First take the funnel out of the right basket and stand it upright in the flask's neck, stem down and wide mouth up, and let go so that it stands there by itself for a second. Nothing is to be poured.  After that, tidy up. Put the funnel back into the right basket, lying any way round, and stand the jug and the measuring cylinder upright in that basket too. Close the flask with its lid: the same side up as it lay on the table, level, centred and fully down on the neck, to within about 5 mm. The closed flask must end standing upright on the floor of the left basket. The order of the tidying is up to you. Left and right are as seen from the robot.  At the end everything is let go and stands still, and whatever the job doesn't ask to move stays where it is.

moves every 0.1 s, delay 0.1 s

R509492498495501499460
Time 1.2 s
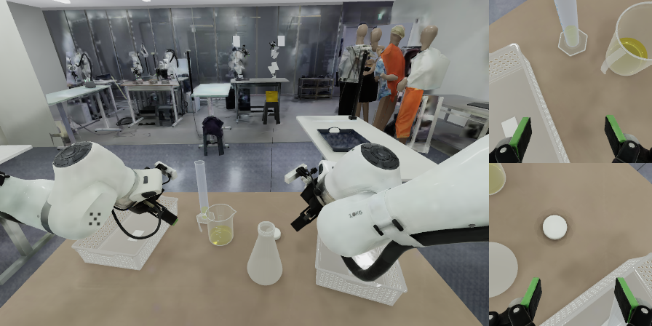C526 R544616389481584551577481560084e592509262 L438616392521584550583511446084e386510267

R517484495491503498460
R527480493488503498460
R529486491489502498462
R533495492489502498471
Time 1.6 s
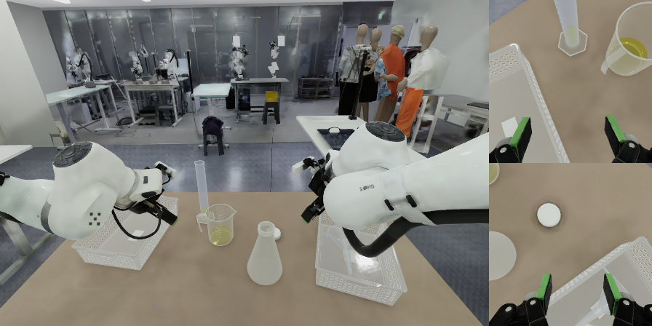C526 R554611386486591539579487559052e594509258 L438616392521584550583511446084e386510267

R532495493490503498481
R532494491490502498491
R532494491491502498500
R519496495494501499500
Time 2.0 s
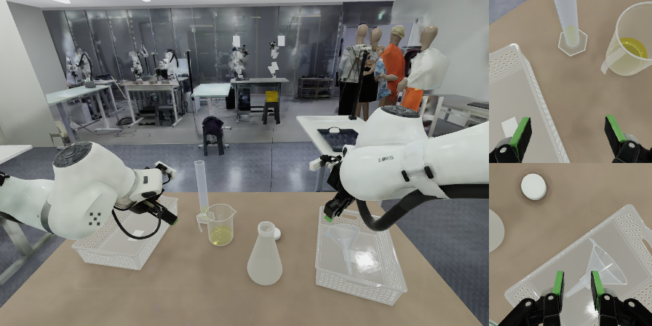C526 R567610383489596526582494557033e596510256 L438616392521584550583511446084e386510267

R516497496495501499500
R517499495495501499500
R522498495494502499500
R512498498497501499500
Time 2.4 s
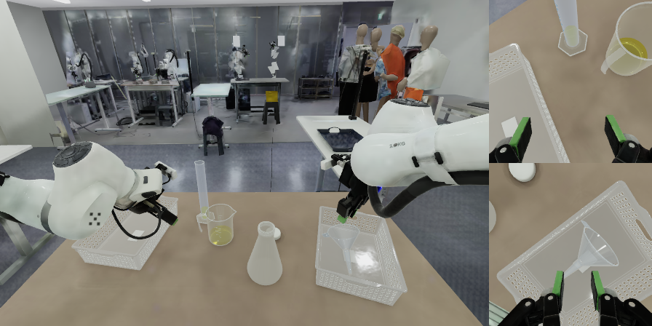C526 R575609381491598519583497556033e597510256 L438616392521584550583511446084e386510267

R508499498497500499500
R509500498497500499500
R511499499497501500500
R509498499498501500500
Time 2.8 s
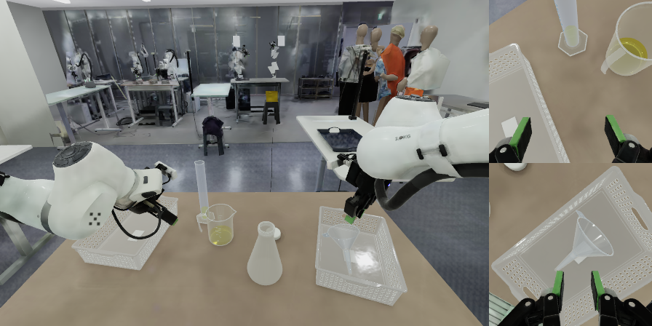C526 R578608380492599515583499555033e597510256 L438616392521584550583511446084e386510267

R507500498498500499500
R507499498498500499500
R507499499498500500500
R507499500498500500500
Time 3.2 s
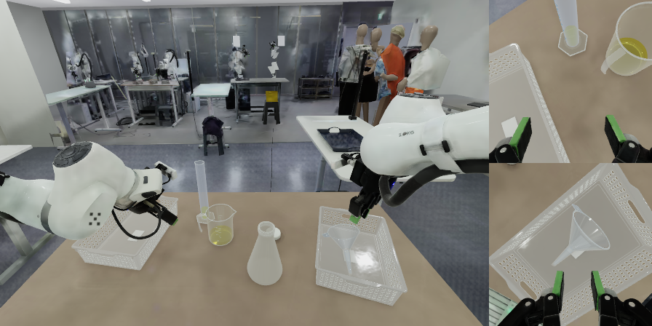C526 R581608379492599512584500555033e597510256 L438616392521584550583511446084e386510267

R504500500
hold
hold
hold
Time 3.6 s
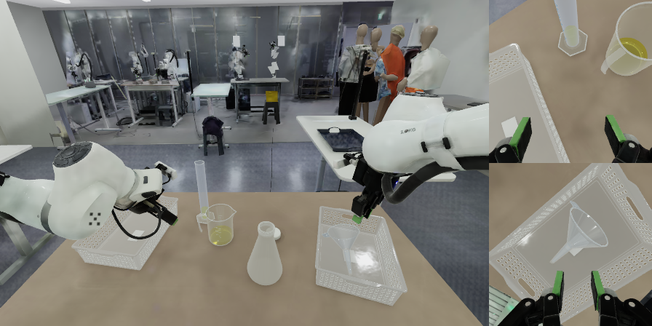C526 R582608379492599510583501556033e596509262 L438616392521584550583511446084e386510267

hold
R498502508494496503500
R495504516489493505500
R494506524485491508500
R494506524485490508500
R494505519485490508500
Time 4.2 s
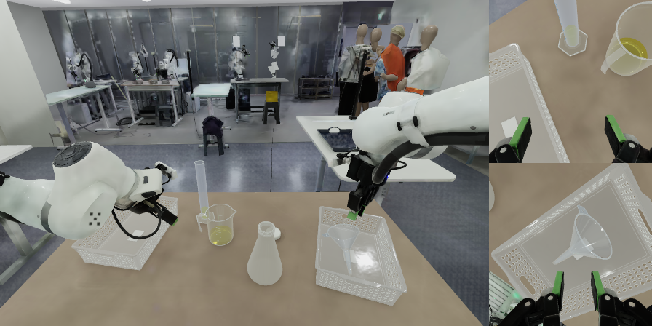C526 R580611386482598489574521564033e593510279 L438616392521584550583511446084e386510267

R495504519486490508500
R496503512491494505500
R498504510492495504500
R497503506492494505500
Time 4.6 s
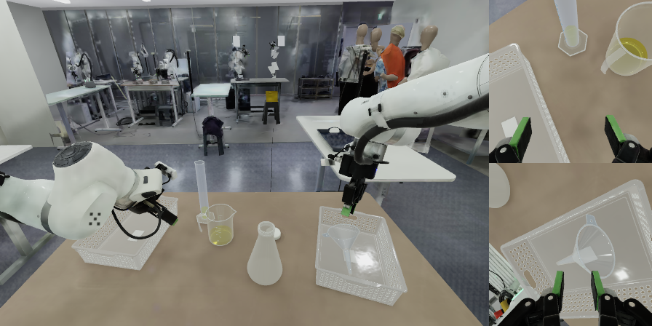C526 R578613391478594475566533567033e590513295 L438616392521584550583511446084e386510267

R497505509490494505500
R500505509495497503500
R499502504496498503500
R499500500496497503500
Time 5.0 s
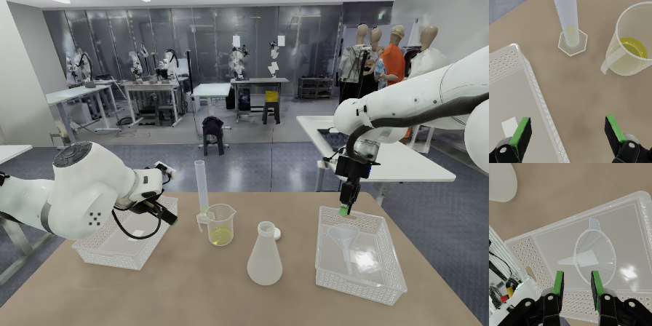C526 R577615393474589463559544567033e588518306 L438616392521584550583511446084e386510267

R500506502494496503500
R499509505495496503500
R499506503495497503500
R500501502496498502500
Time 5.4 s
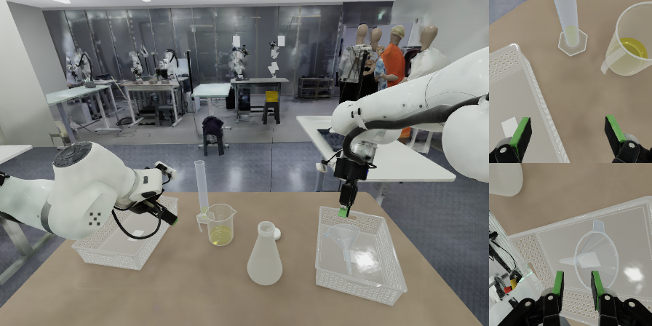C526 R577619394473586456555551567033e587520311 L438616392521584550583511446084e386510267

hold
hold
hold
hold
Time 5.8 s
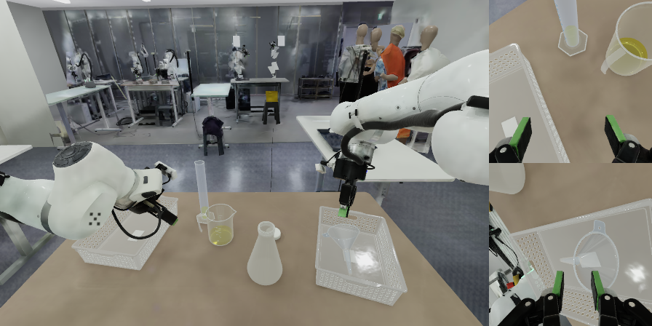C526 R577619394473585454554552566033e587522313 L438616392521584550583511446084e386510267

hold
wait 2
R497508496
R495515492
R495517492
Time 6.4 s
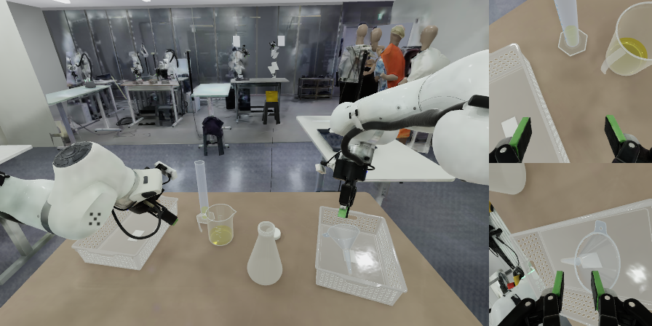C526 R576621392473585454554553566033e587522313 L438616392521584550583511446084e386510267

R496512494
R497507495
R497508496
R498508497
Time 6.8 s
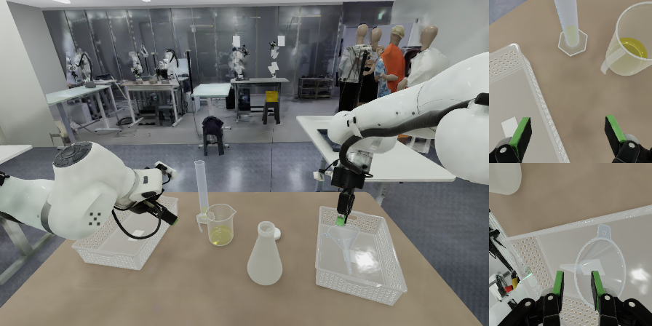C526 R575626390473585454554553566033e587521312 L438616392521584550583511446084e386510267

R498507497
R498506497
R497506497
R498504498
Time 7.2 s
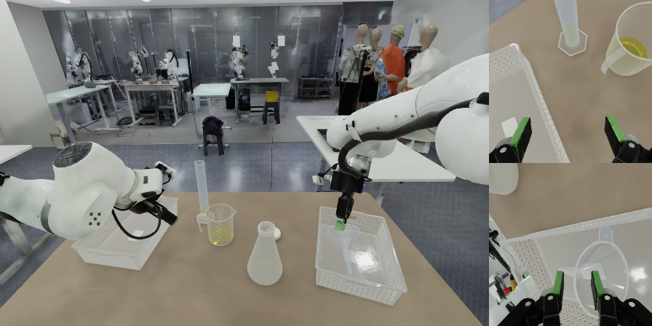C526 R574628389473585454554553566033e587521311 L438616392521584550583511446084e386510267

R499502499
hold
hold
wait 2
R500500500501500500468
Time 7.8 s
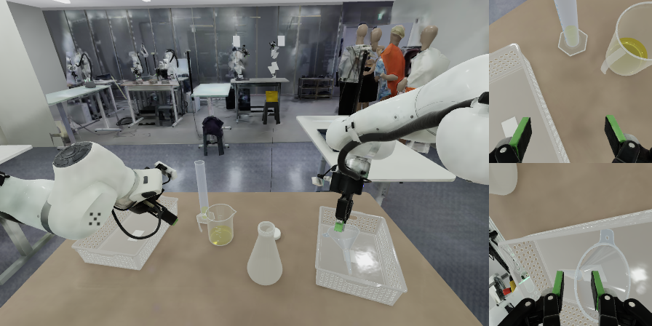C526 R574629389473585454554553566033e586521311 L438616392521584550583511446084e386510267

R501500500500500500468
R501500500500500500471
R500500501500500500481
R500500501500500500491
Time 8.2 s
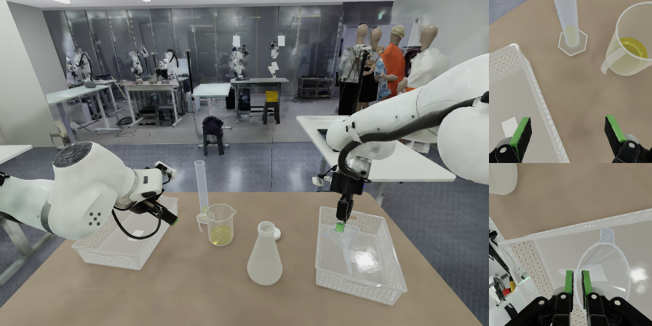C526 R574628388473585455553552566004e586521311 L438616392521584550583511446084e386510267

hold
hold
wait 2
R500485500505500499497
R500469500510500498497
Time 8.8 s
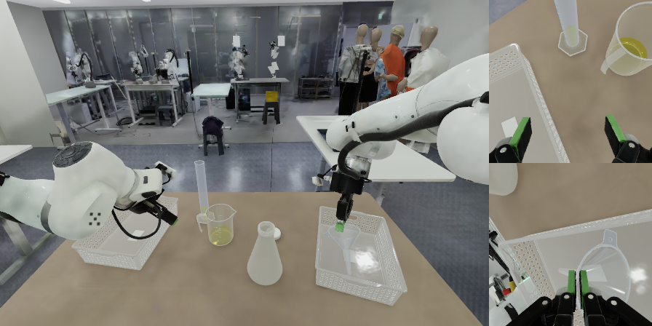C526 R574628389473586456554551567004e587519306 L438616392521584550583511446084e386510267

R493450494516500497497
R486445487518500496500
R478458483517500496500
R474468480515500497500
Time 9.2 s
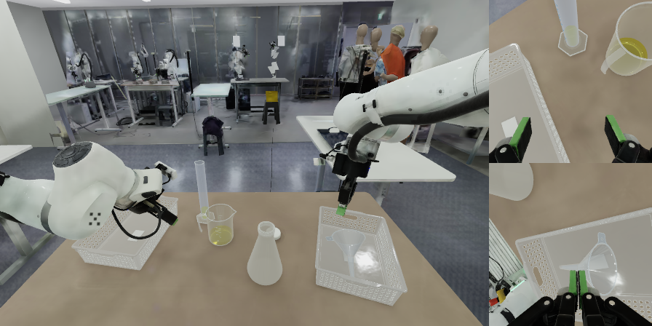C526 R569607386477595478555531577001e590511288 L438616392521584550583511446084e386510267

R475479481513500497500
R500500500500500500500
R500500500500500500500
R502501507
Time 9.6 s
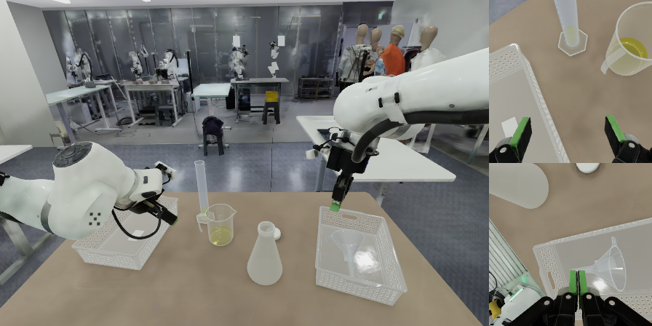C526 R566604384479596483556526579001e593509274 L438616392521584550583511446084e386510267

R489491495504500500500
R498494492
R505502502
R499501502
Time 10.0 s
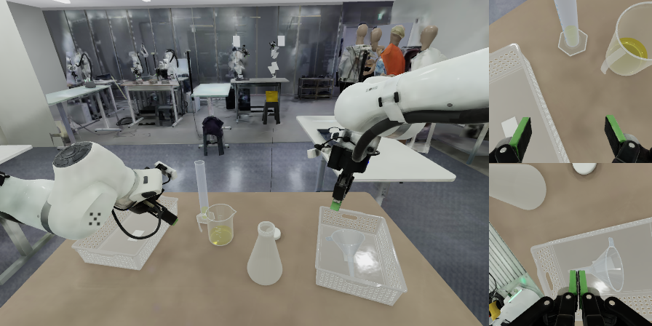C526 R564603383479597486556523579001e593509275 L438616392521584550583511446084e386510267

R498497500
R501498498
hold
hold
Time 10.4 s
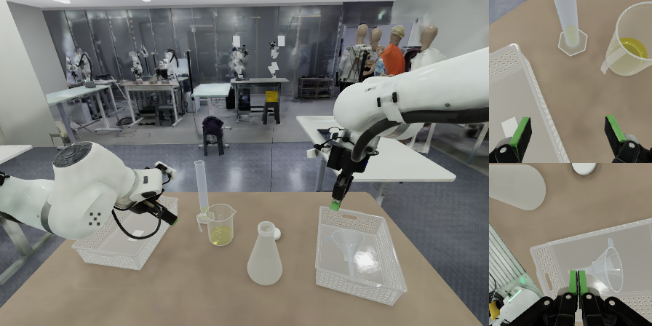C526 R563602383479597487556523580001e593509276 L438616392521584550583511446084e386510267

hold
hold
R509506504495497501532
R519512507490495502532
R526517512485495503529
